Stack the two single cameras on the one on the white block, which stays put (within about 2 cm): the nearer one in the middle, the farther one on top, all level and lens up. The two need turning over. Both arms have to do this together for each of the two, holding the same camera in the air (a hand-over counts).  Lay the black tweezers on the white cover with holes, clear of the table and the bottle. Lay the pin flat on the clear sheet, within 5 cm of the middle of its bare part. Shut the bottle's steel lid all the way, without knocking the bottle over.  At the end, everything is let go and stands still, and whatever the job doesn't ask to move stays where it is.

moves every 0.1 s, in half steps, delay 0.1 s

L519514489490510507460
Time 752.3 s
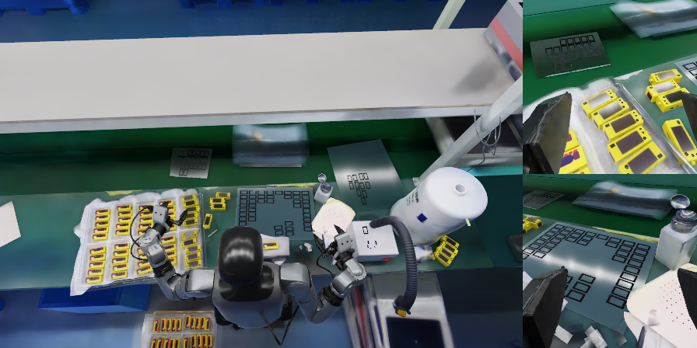C561 R556754334458525587591506542080e545761267 L418759361535530589593496464080e423763285

L537530478479520517460
L552540471473528522460
L556540472473528522473
L556540472473528522485
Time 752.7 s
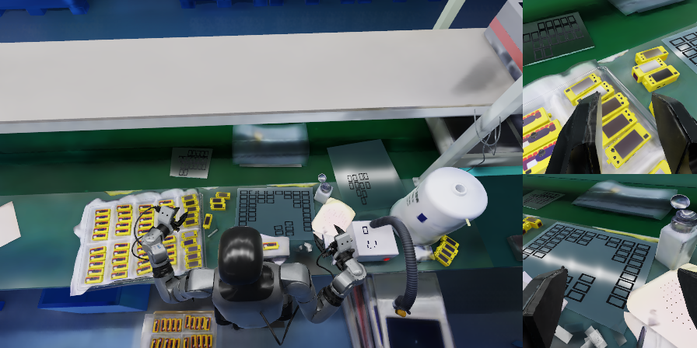C561 R556754334458525587591506542080e545761267 L424764357541543580589499454031e421761283

L556542470470528524495
L554544469470530524500
L554546467471528522500
L552548467473526520500
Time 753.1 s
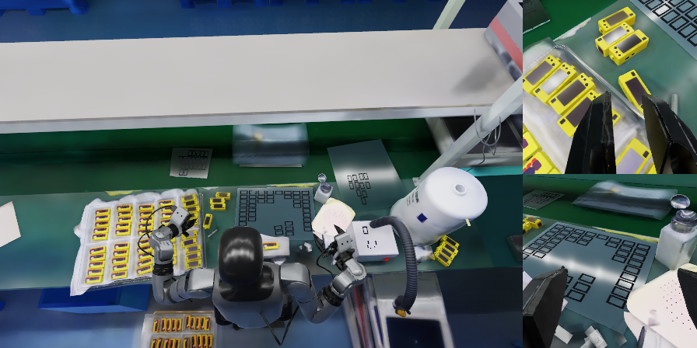C561 R556754334458525587591506542080e545761267 L434771352547562563579502439021e418757282

L548546471475522518500
L537538478481518517500
L527532484485514513500
L521528485489510511500
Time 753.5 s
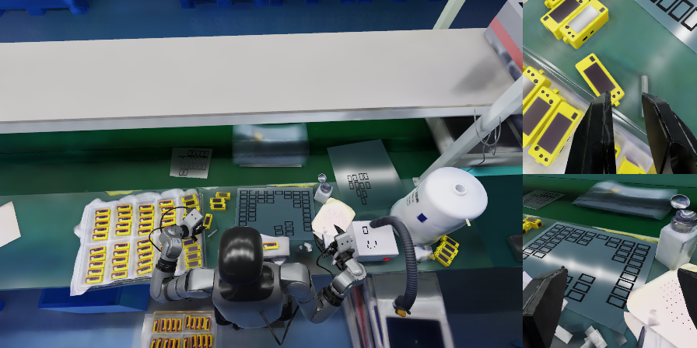C561 R556754334458525587591506542080e545761267 L442779347548574546569500428021e416755284

L517522489491508509500
L512518493494506508500
L508512497495504508500
L508512497496504506500
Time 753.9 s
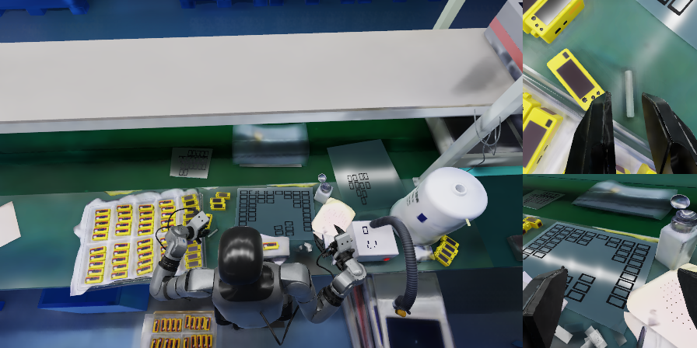C561 R556754334458525587591506542080e545761267 L446783344548579538565498424021e416754286

L506510496498504506500
L506510496498504506500
L504508498497502508500
L502504502
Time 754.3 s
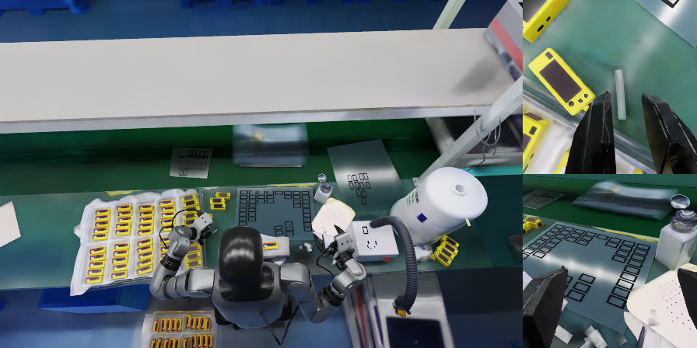C561 R556754334458525587591506542080e545761267 L448785343547581535562497422021e416754287

hold
L496498504
L494496506
L494496506
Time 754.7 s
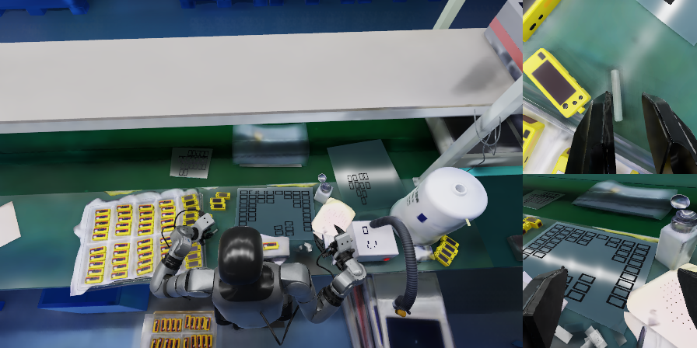C561 R556754334458525587591506542080e545761267 L449786343546582534562497422021e416754288

L496496506
L496498504
L498498502
hold
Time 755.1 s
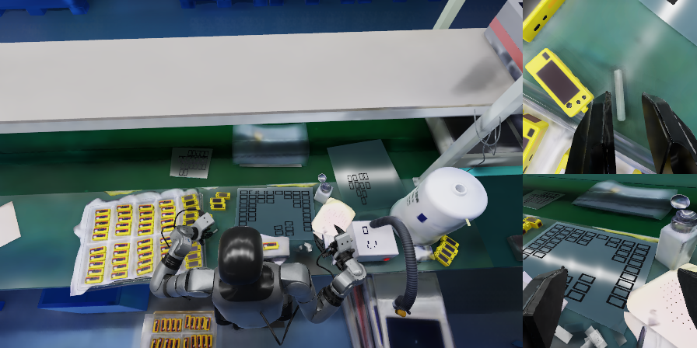C561 R556754334458525587591506542080e545761267 L448785343545582535563498422021e416754288

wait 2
Re502498498
R502504504498502498500e504496496
R505508508494504496500e511490491
R507510514492504494500e517482485
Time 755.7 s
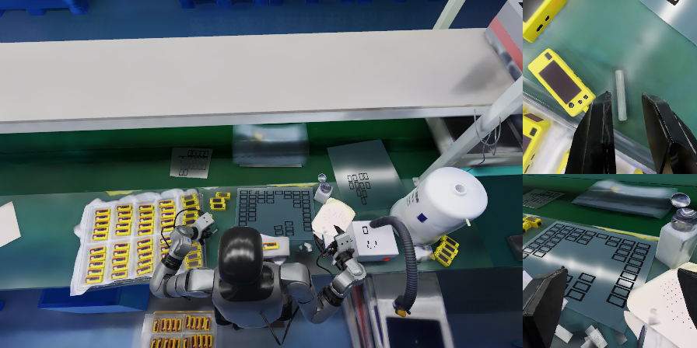C561 R556755335459526587591507541080e545761267 L448785343545582535563499422021e416754288

R507514518491506491500e521476481
R507520520489508491500e521472479
R505528518487510491500e523468477
R505534518485510491500e525464478
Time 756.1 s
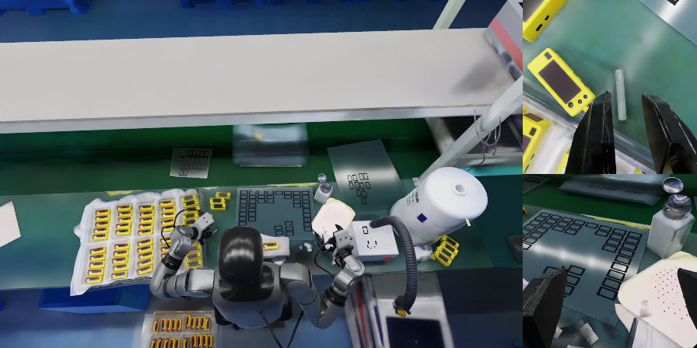C561 R558758337464534587593504536080e549757263 L448785343545582535563499422021e416754288

R505540514482512493500e525460478
R505546510480514495500e527458480
R508552501476518494500e525456482
R508556495474518494500e523456483
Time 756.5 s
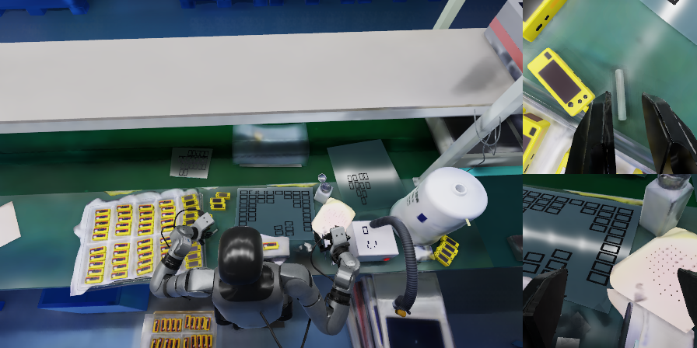C561 R559766339473547584596503529080e553750259 L448785343545582535563499422021e416754288

R509558487474520494500e521456487
R509558479474520494500e519458489
R512556473474520494500e515462491
R512550473476518494500e514466495
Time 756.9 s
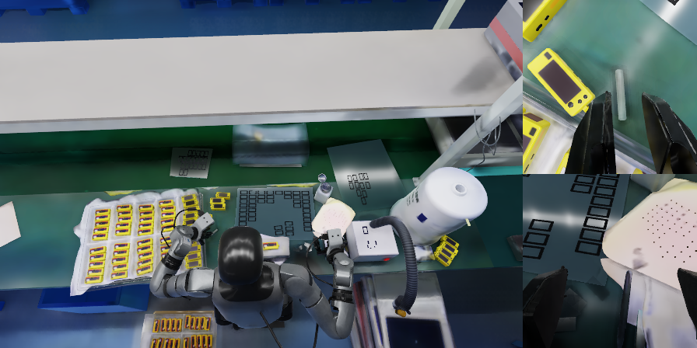C561 R560777335485562577598503517080e557742257 L448785343545582535563499422021e416754288

R512542473480516495500e510472497
R510530477484512495500e508478497
R509518485490508495500e504486498
R506506494496504498500e502492498
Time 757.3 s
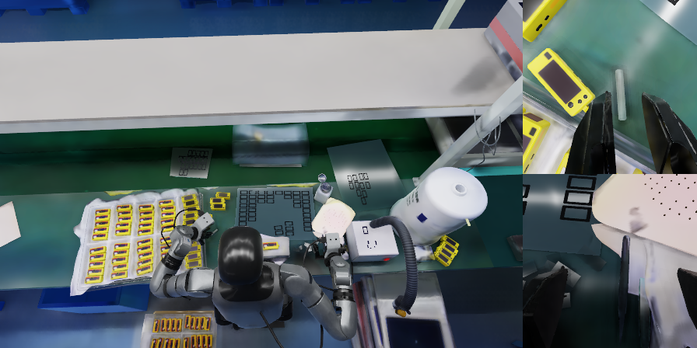C561 R561785330493572569600502508080e559738256 L448785343545582535563499422021e416754288

R506500498
R506496500
R506496500
R506496500
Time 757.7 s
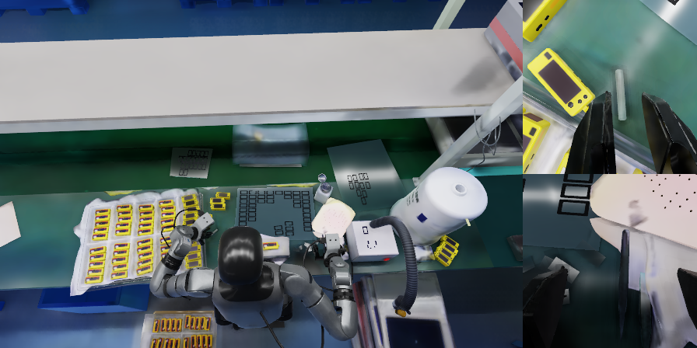C561 R561785330493573568600502508080e559737256 L448785343545582535563499422021e416754288

R506496500
R506496500
R504496502
hold
hold
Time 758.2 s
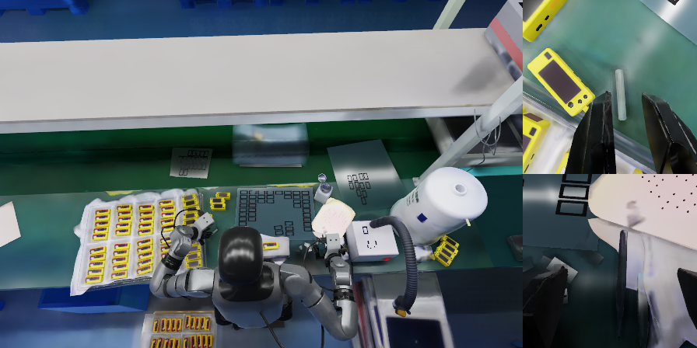C561 R562785330494572569600502508080e559737256 L448785343545582535563499422021e416754288

hold
hold
R502518502500508498460 L500512504500492498500
R502534504502514498460 L500524506502482498500
R500542502500512500460 L502532506500484498500
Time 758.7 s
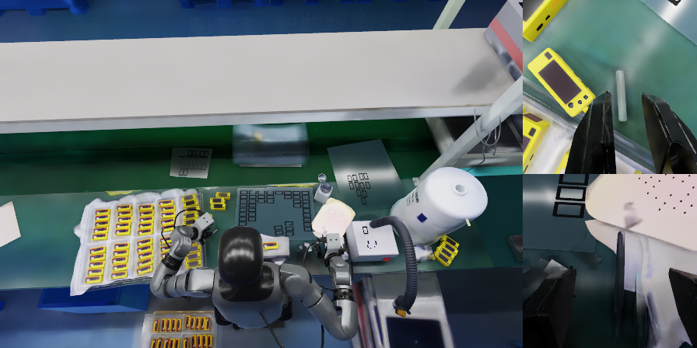C561 R562786331496571570600501504048e558738256 L448787344544581538566499425021e417755287

R500540498498506498472 L500534502500492502500
R500534500498500498485 L502530502
R498530500500500500495 L504528500
R498522500 L504520500
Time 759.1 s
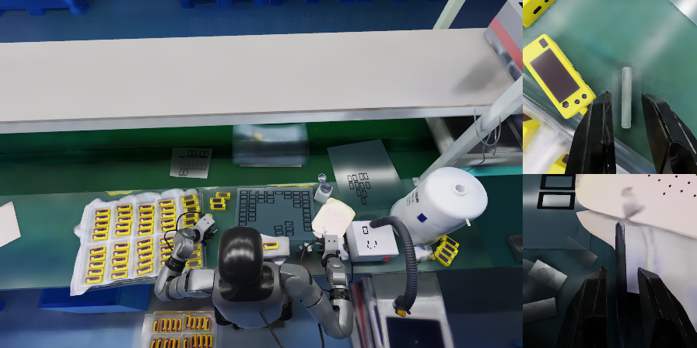C561 R563791331499572570600500501021e557742257 L448791344542582539569499428021e419758286

R496516498 L502516498
R496512498498500500479 L502510500500500498479
R498510496498500500480 L504506500500500498479
R496506498498500500492 L504502500500502498491
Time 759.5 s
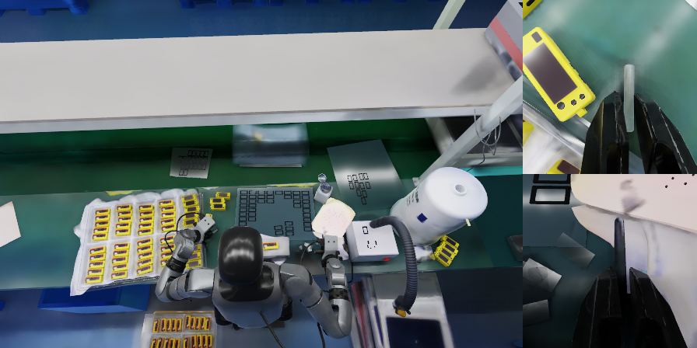C561 R562793331499572570600501501006e557743257 L448794344542582539569499428003e419758285

R496504498500500500494 L504502498
R496504498500500500495 L504502498
R496504498498500500495 L504502498
R496504498 L504502498
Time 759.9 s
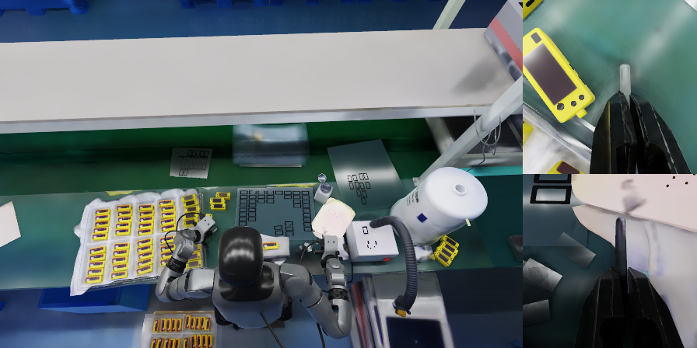C561 R562793331499571570600501501006e557743257 L448794344542582540569499428003e419759285

R496504498
R498484498 L502482498
R498462498 L502462498
R503442512 L514442505
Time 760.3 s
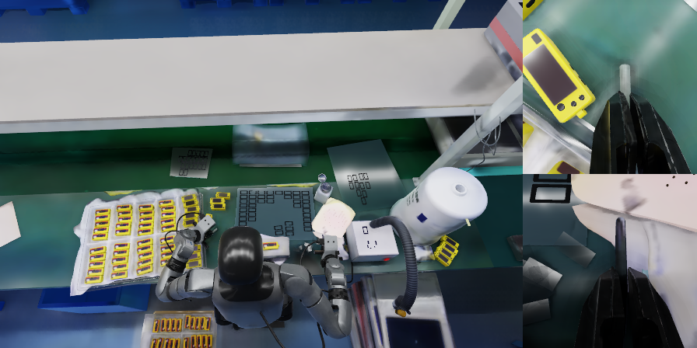C561 R563793331500572569600500501006e557743258 L448793344542582539569499428003e419758286

R508430533 L525432512
R515436549 L545438517
R522442562 L557452514
R517464541 L540476505492498501498
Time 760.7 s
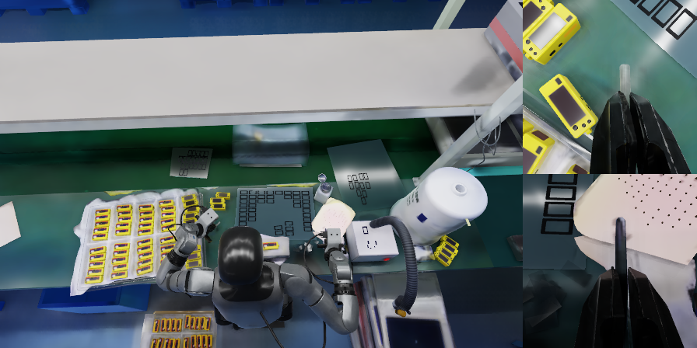C561 R565781338499572569600499502006e562739261 L455779349543580542569502427003e418755296

R513484517 L519496491490498501498e487474521
R506496500 L509502483488498499498e494490504
R504496502 L505498492e502506496
R504494502 L498496500e504508496
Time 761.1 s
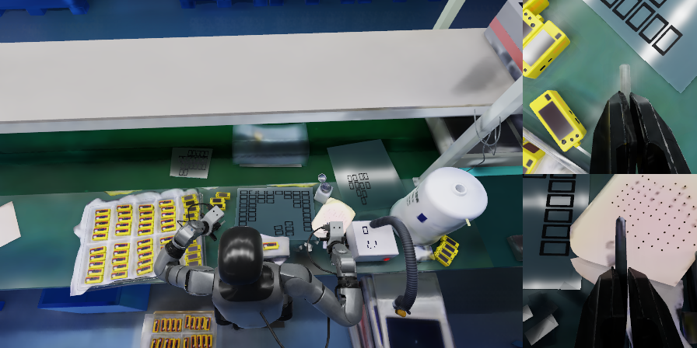C561 R566780340499573568600500501006e564739265 L458780348542582538569498427003e417752301

R502494504 L498496502e504510494
R502496504 L496494504e504510494
L496496504e504510494
L498498502e506512492
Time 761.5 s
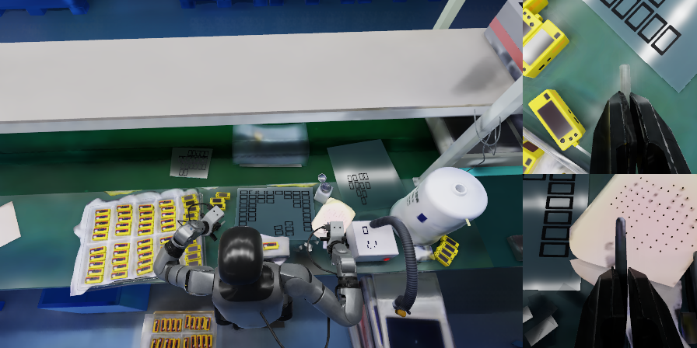C561 R566780340499573569600500501006e564739265 L458779348542582538569499428003e417751301

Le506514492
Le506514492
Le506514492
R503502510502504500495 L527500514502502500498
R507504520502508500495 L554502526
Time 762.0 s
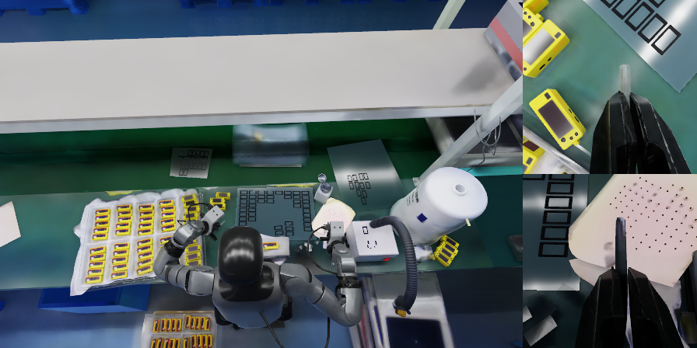C561 R566779340500572569600500500006e564739266 L458779349541582540569500428003e418751303

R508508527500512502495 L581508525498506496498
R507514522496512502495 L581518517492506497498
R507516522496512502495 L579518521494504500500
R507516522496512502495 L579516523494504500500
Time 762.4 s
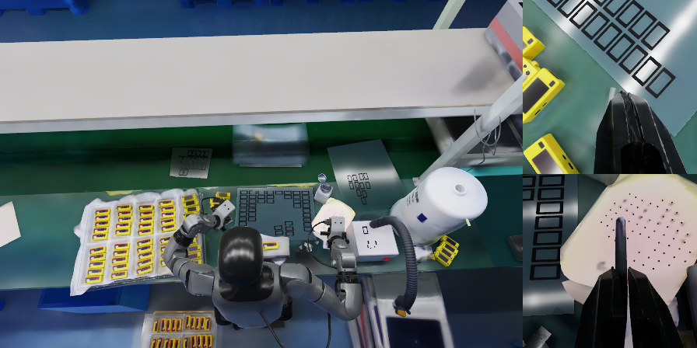C561 R568779346504571570600500494006e565742270 L470779355543580541568501427000e424752312

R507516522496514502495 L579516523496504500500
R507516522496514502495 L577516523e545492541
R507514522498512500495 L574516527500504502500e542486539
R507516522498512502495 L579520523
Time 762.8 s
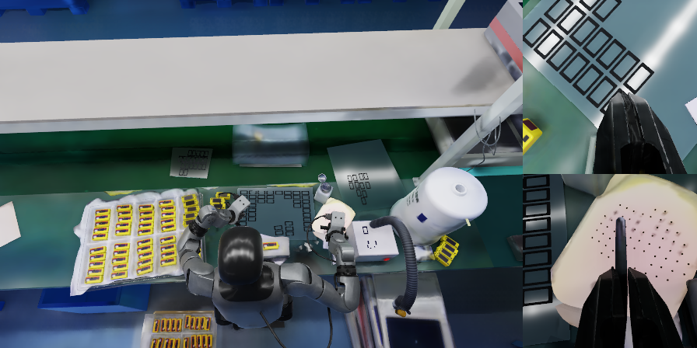C561 R570781351511571569599500485006e565745276 L484780361543581540567501426000e435752321

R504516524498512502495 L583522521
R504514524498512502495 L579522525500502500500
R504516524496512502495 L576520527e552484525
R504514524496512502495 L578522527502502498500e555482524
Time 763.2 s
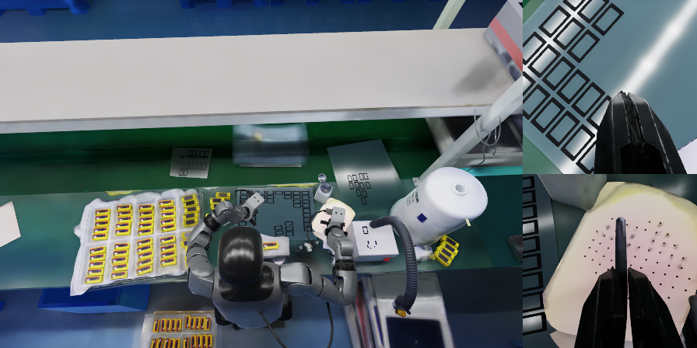C561 R572782356516571568597500477006e565748282 L498784365544581539566500425000e445750326

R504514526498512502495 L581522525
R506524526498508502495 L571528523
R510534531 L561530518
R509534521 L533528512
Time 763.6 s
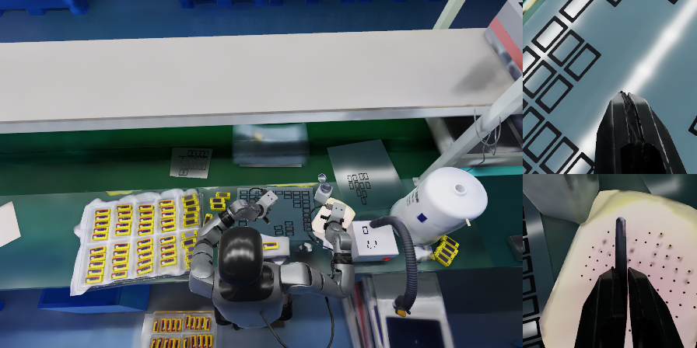C561 R574785361519572566596501471006e564750287 L510789369545581538566499425000e454748328

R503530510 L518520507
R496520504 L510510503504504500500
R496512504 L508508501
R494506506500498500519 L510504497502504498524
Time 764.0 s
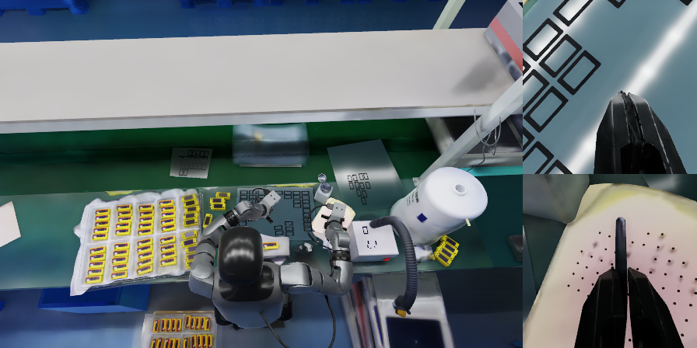C561 R575789362520573566596500471006e563750288 L511792370544581539567500425000e456748328

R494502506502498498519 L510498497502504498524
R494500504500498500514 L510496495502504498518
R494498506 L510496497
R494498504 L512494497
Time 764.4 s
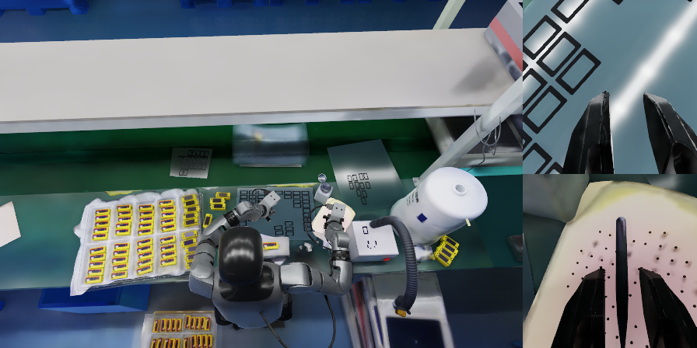C561 R575790362520573566595501470023e563751288 L511793370544581539566500425024e456749328

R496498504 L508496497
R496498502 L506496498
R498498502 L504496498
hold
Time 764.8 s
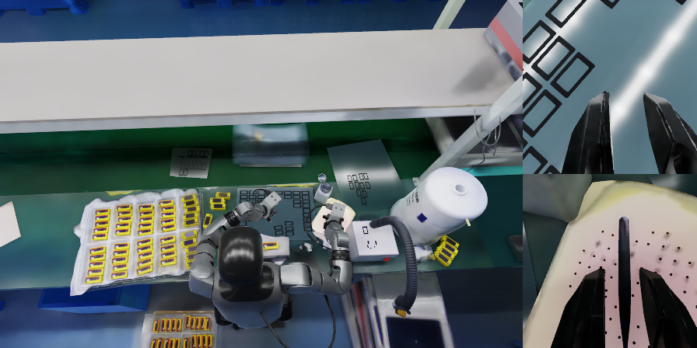C561 R574790362519573566596501471023e563751289 L512793370545580539565500424024e457749328

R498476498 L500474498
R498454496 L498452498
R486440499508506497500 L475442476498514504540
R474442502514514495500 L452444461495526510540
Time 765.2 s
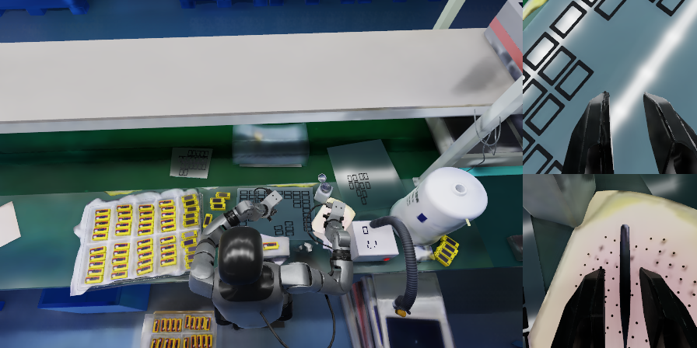C561 R574784362521572566596499471023e563751289 L512786369545580539563501423037e454746329

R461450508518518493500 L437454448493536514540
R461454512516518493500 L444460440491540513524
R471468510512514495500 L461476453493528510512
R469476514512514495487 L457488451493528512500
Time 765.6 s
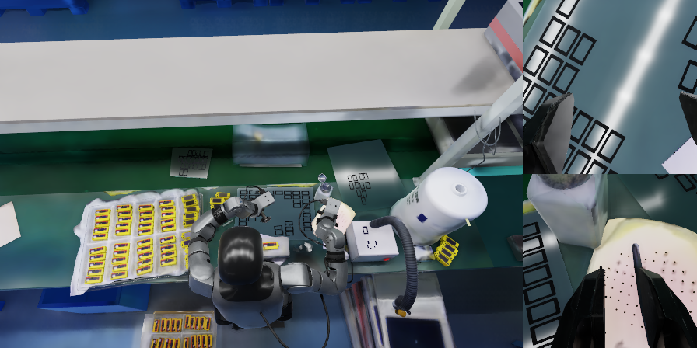C561 R568777364530564570593498462023e560754290 L502779363545584530549504413078e446741331

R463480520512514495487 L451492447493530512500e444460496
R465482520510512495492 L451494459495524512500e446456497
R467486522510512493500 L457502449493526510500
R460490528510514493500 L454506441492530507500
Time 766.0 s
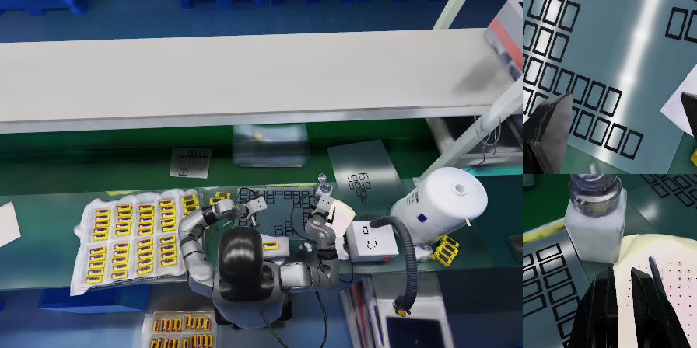C561 R562772368538557572589498454011e555759295 L494778354543588519532504405079e436735330

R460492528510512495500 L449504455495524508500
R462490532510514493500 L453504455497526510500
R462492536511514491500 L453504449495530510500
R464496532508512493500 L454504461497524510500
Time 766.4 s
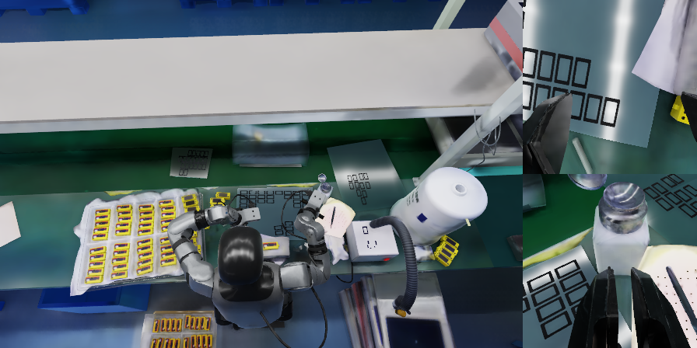C561 R556770373545551573586499448011e550761301 L486779346541591510517503402079e430732327

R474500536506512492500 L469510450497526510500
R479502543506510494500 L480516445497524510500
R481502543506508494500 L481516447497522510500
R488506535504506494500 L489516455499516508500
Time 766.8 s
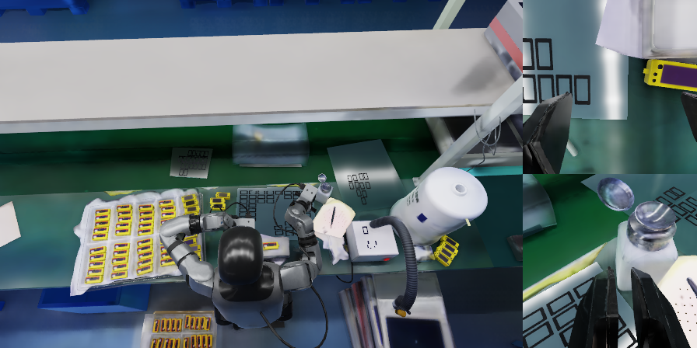C561 R552769380552545572581499442011e544762307 L480780336537593502500502400079e426729325

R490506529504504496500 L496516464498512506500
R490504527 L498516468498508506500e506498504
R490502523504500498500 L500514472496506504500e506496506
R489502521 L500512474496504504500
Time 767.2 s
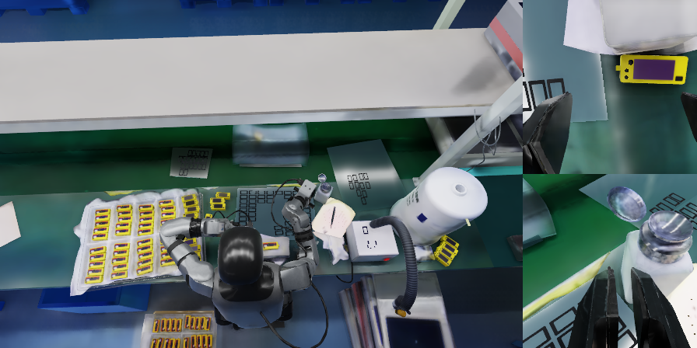C561 R552769385556542571579498438011e542761311 L480782330533594499490502400079e426729325

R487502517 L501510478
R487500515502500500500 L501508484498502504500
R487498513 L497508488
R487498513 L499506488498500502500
